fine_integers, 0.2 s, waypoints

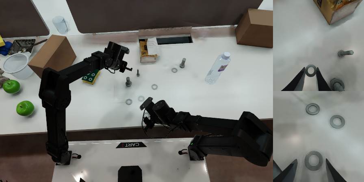R 189 -94 27, 45 47 -76, 72 -69 0, 48. L 465 34 84, 49 -27 -82, -48 -88 0, 19. Camera -130 -44 832, 50 0 -87, -3 -100 -2
18935,-9404,2703,-24914,-10655,-9292,4849,46455,3433,8440,27755,-7157,8604,1861

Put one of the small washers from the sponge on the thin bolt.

18926,-9408,2703,-24898,-10652,-9299,4934,45974,28,9025,27670,-7946,8080,0
